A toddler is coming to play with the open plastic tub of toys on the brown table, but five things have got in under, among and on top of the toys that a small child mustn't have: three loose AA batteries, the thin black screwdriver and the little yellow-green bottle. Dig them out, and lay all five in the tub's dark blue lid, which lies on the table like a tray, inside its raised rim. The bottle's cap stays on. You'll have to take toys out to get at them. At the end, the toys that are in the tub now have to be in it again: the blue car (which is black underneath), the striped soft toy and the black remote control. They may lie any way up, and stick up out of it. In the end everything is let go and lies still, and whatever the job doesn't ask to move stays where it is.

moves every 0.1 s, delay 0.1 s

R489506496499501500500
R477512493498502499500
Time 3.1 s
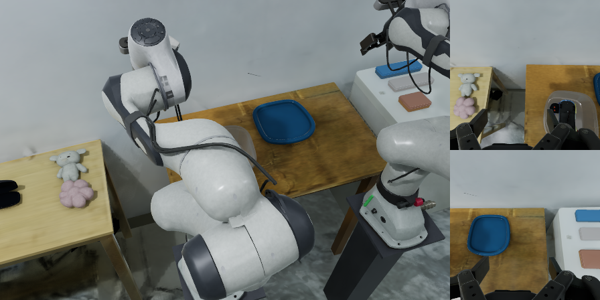C550 R619693513485589544595501530087e648646366 L448690462485586548595499531087e510647322

R465518489496503499500
R456522486495504499500
R452523486495504500500
R464517490496503501500
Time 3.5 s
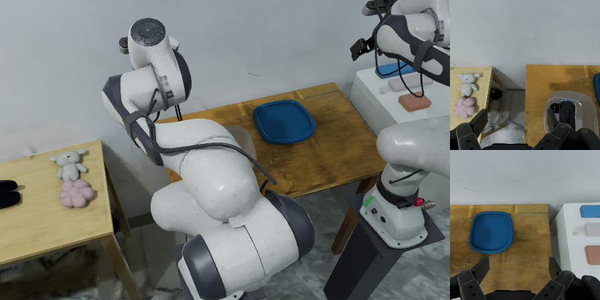C550 R610699510489591541596499528087e647645366 L448690462485586548595499531087e510647322

R465517491496503501500
R463517491496503502500
R457520489496504501500
R465517492497503501500
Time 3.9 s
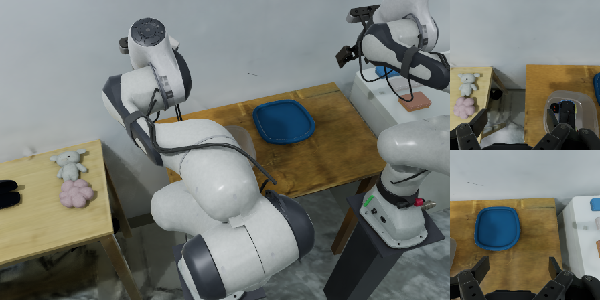C550 R599704506491592537597499525087e647642368 L448690462485586548595499531087e510647322

R464518491497503501500
R462519490496504501500
R456521488495504501500
R465516491496503501500
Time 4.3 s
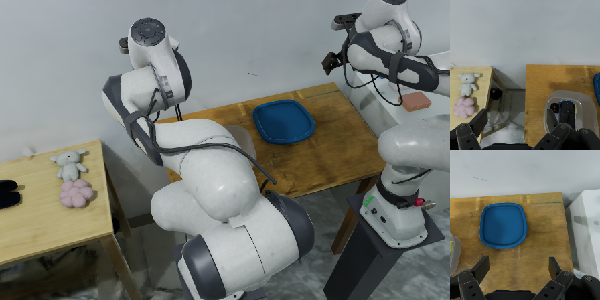C550 R589710503493594535597499523087e646639372 L448690462485586548595499531087e510647322

R463516491496503501460
R460515491495504502460
R454517489495505502460
R462512491496504502460
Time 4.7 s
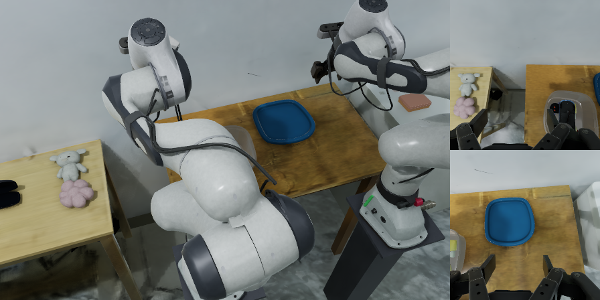C550 R581714501495595532598499520057e644636375 L448690462485586548595499531087e510647322

R460514491495503501468
R458515490495503502480
R453517488494504502493
R461513490495503502500
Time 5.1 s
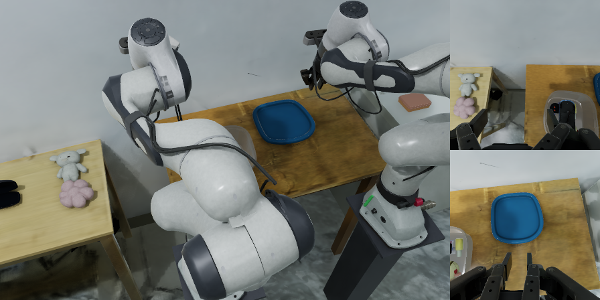C550 R572719498496596529598499518026e641632380 L448690462485586548595499531087e510647322

R460515490495504501500
R458515490494504501500
R453518488494505502500
R462514491495504502500
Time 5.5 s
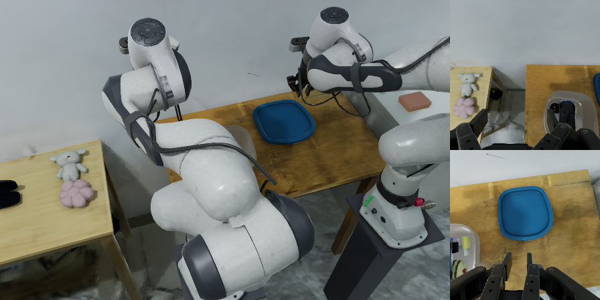C550 R562724495497597526599499515026e637628387 L448690462485586548595499531087e510647322

R461515491494504502500
R460516491494504501500
R455518490494505501500
R463514493495504501500
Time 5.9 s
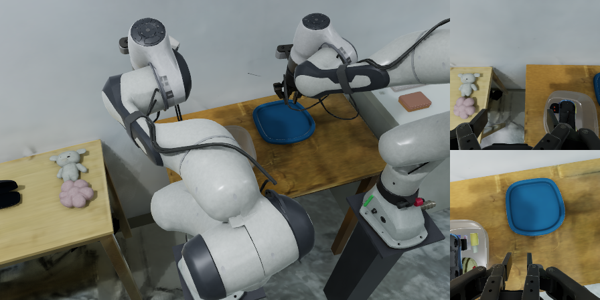C550 R550730490498598522599499513026e631624395 L448690462485586548595499531087e510647322

R462515493495504501500
R461516494495505501500
R456518493495505501500
R465514495496504500500
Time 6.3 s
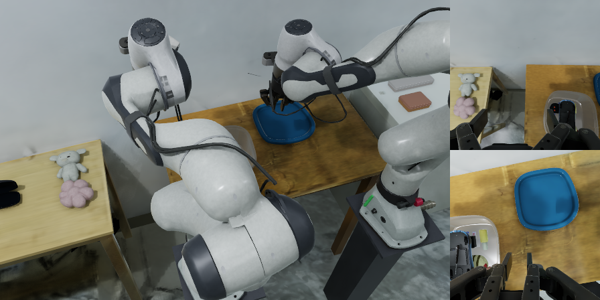C550 R542734487498598518599500510026e626622402 L448690462485586548595499531087e510647322

R464515495495504500500
R462516496495504500500
R457518494495504500500
R465514496496503500500
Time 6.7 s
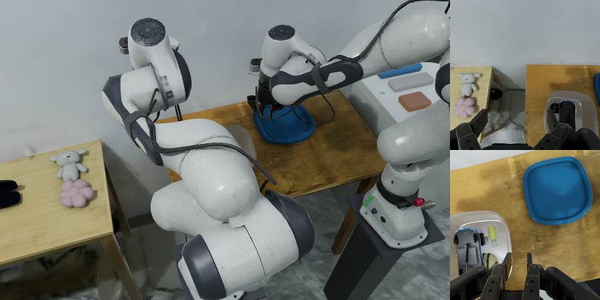C550 R532739485499599514600500507026e621620412 L448690462485586548595499531087e510647322

R462515494495504501500
R460516494495504501500
R455519492495505501500
R463515493495504501500
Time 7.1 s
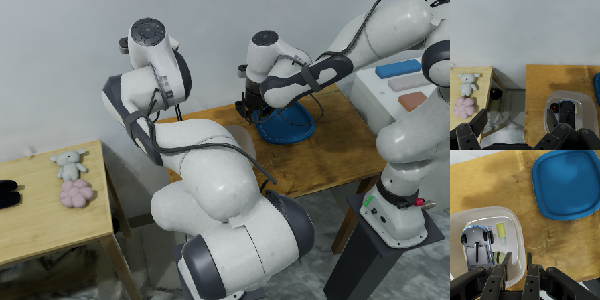C550 R522744482500599511600499504026e616620428 L448690462485586548595499531087e510647322

R460516492494504501500
R459517493494504501500
R457518492494504501500
R464516490494503500500
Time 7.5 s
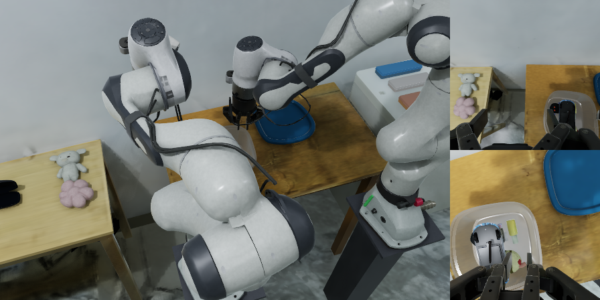C550 R513748480499600508600501502026e613622441 L448690462485586548595499531087e510647322

R468515490494503499500
R473513494496503499500
R476510496497503499500
R479508497498503499500
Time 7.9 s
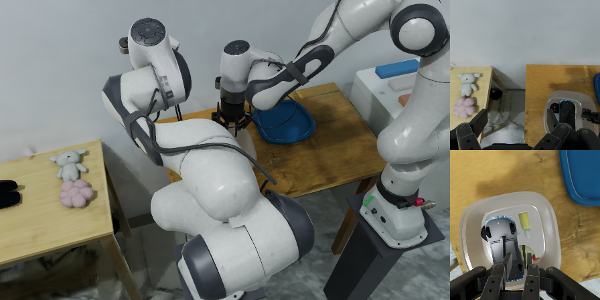C550 R504753477498600502600502500026e608627454 L448690462485586548595499531087e510647322

R482507498499503498500
R485505499
R487505499
R488504500500502499500
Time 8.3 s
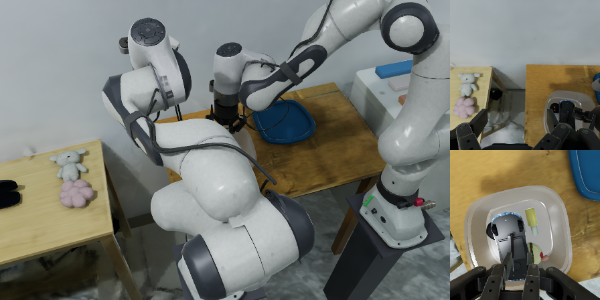C550 R500755475499600500600501499026e605630457 L448690462485586548595499531087e510647322

R489504500
R489504501
R491503502
R494502502
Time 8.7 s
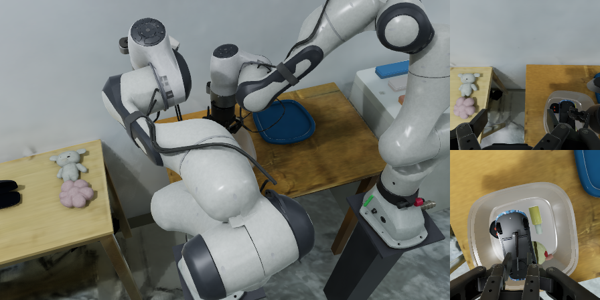C550 R498756475498600499600502499026e604631459 L448690462485586548595499531087e510647322

R496501502
R497500503
R498500503
R498500503
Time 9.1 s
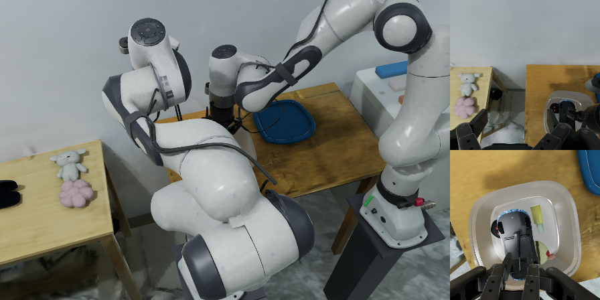C550 R497756475499600500600501498026e603632459 L448690462485586548595499531087e510647322

R498500502
R498500501
hold
hold
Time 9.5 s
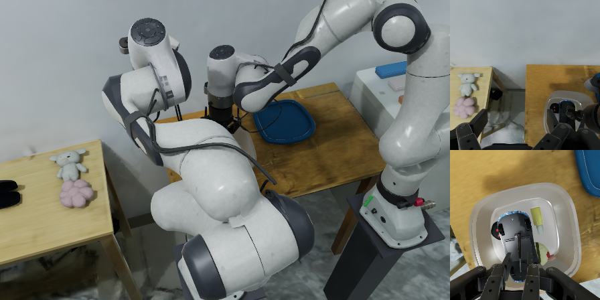C550 R497756475499600500600501497026e603632459 L448690462485586548595499531087e510647322

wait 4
R500503500
R499506500501500499500
R499509499
R498510498501499498500
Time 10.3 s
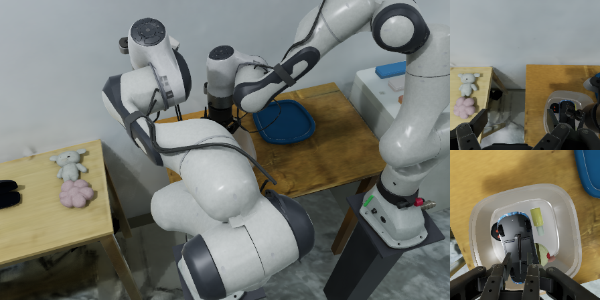C550 R497757476500600501600500497026e602633460 L448690462485586548595499531087e510647322

R497511498
R496510499501499498500
R496508499
R497508499501500499500
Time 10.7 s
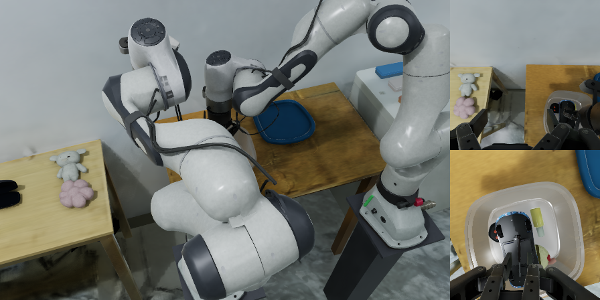C550 R496760475502600503600498499026e600634461 L448690462485586548595499531087e510647322

R497508499
R497509500502500499500
R497509500
R496510499502499499500
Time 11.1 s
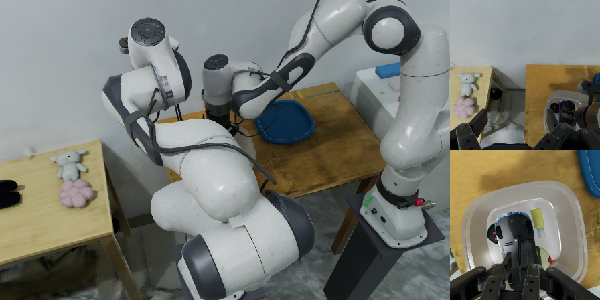C550 R496763475503600504600497499026e598636462 L448690462485586548595499531087e510647322

R497508498
R498508499
R499508500
R499508501
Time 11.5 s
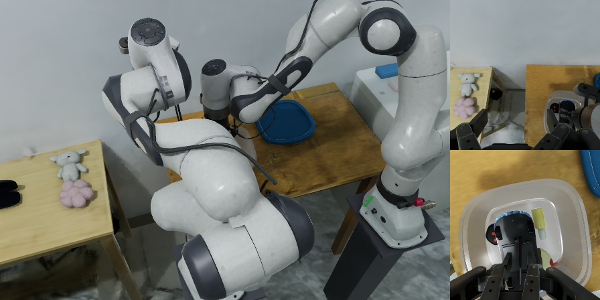C550 R496765475504600505600496499026e596637462 L448690462485586548595499531087e510647322

R499509500
R498509500
R497507499
R496506499
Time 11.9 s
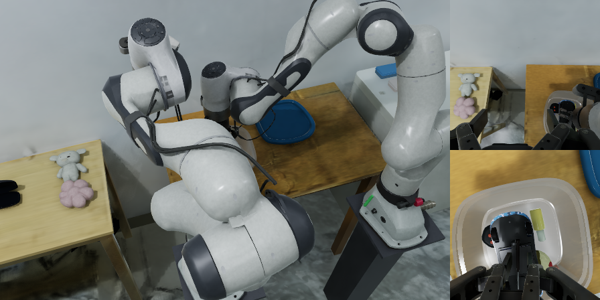C550 R497768475505600505600495499026e596638463 L448690462485586548595499531087e510647322

R496505499
R496504499
R497504499
R497504499
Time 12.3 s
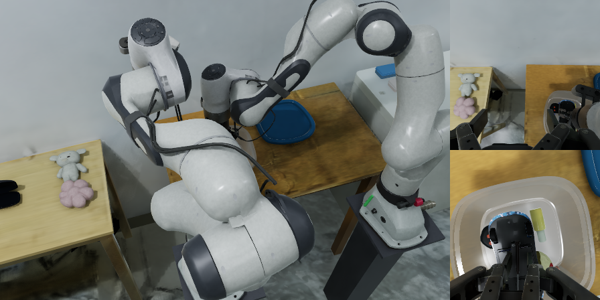C550 R497769475505600505600495499026e595639463 L448690462485586548595499531087e510647322

R497504499
R497504499
R497505499
R497505499
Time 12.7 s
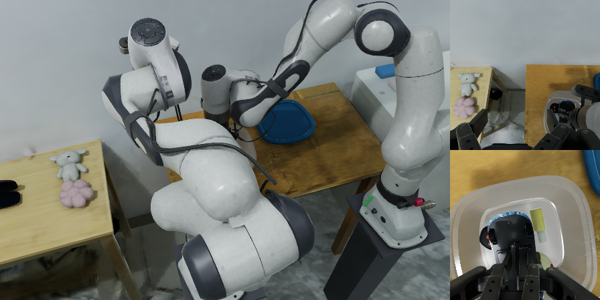C550 R497770475505600505600495499026e595639464 L448690462485586548595499531087e510647322

R497505499
R497505499
R498506499
R498507499
R498507499
R500500500500500500500
hold
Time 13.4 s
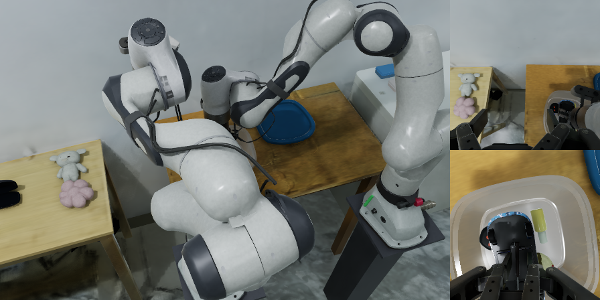C550 R496770475505600506600495499026e594639464 L448690462485586548595499531087e510647322

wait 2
R500500500500500500474
R500500500500500500474
R501500500500500500474
R501500500500500500489
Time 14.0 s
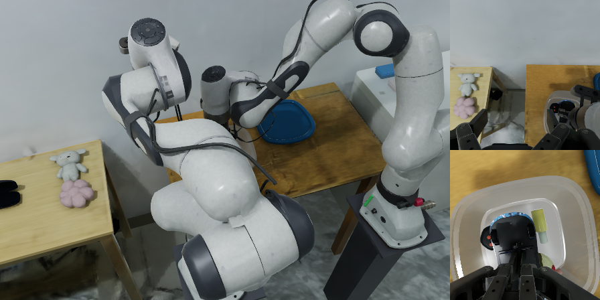C550 R496770475505600506600495499001e594639464 L448690462485586548595499531087e510647322

hold
R501500499500500500495
R501500499500500500495
R501500499500500500495
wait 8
R501487499
R501475499
R510469509499500501495
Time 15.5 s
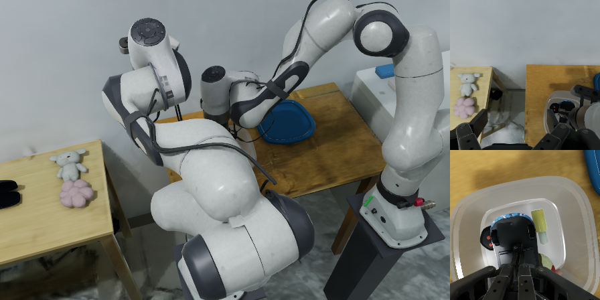C550 R496770475505600506600495499005e595638463 L448690462485586548595499531087e510647322

R520466519
R528468526
R537478532
R542486532498498500495
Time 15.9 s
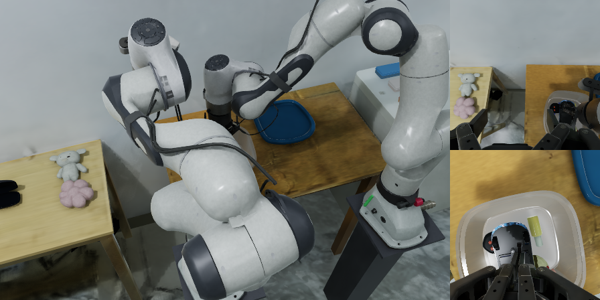C550 R500762482504600506600496497005e599634461 L448690462485586548595499531087e510647322

R542492531498497501495
R540494531498497502495
R538494531498497502495
R537494530499498502495
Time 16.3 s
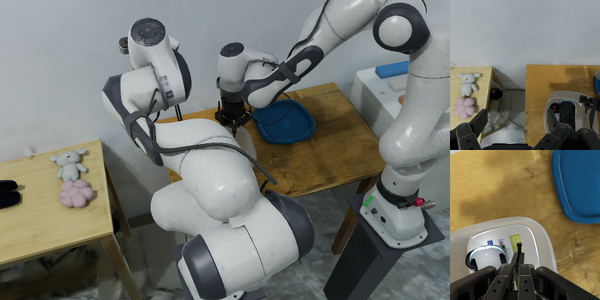C550 R513762494505600504600495497005e607631460 L448690462485586548595499531087e510647322

R536493531499498502495
R536493531499497502495
R536493532499497502495
R536494533500497503495
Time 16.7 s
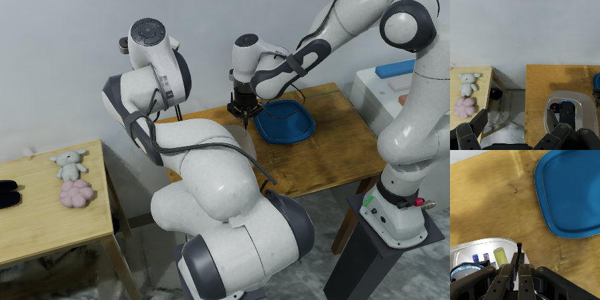C550 R522762503504600502600496498005e611629459 L448690462485586548595499531087e510647322

R537494534500498503495
R537494533500498503495
R537495533500498502495
R536495534500497502495
